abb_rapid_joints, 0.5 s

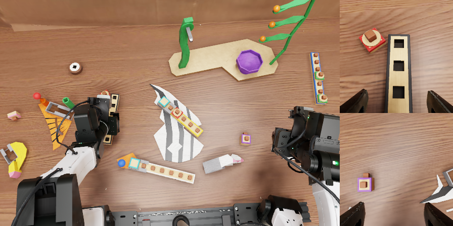R joints -11 49 45 -58 -3 -1, 212 -295 175, 48 -9 -87, -18 -98 0, 57. L joints 3 87 27 15 8 8, 356 244 60, 70 -10 -70, -14 -99 0, 57. Camera 44 46 888, 34 -2 -94, -6 -100 0
T_ROB_R: MoveAbsJ [-11.2,49.5,44.8,-58.4,-2.9,-1.4], vmax, fine, tool0;
T_ROB_R: g_MoveTo 57.1;
T_ROB_L: MoveAbsJ [2.8,86.7,27.3,15.1,7.5,7.9], vmax, fine, tool0;
T_ROB_L: g_MoveTo 57.3;

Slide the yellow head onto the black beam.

T_ROB_L: MoveAbsJ [2.3,91.9,25.1,21.7,6.9,7.8], vmax, fine, tool0;
T_ROB_L: g_MoveTo 57.1;
